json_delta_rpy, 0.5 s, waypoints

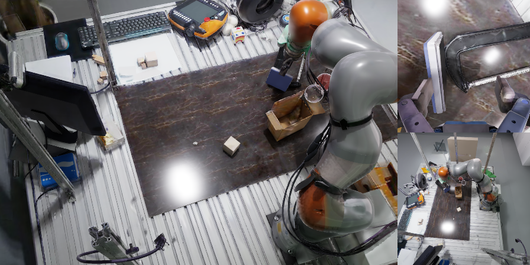R 656 -221 131, 16 -15 -98, 67 -71 22, 79. Camera -88 536 1349, 40 -20 -89, -32 -94 7

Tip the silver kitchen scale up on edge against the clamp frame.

{"arm": {"position": {"x": 1.5, "y": -5.4, "z": -1.6}, "rotation": {"roll": 0.2, "pitch": 0.9, "yaw": -0.5}}}
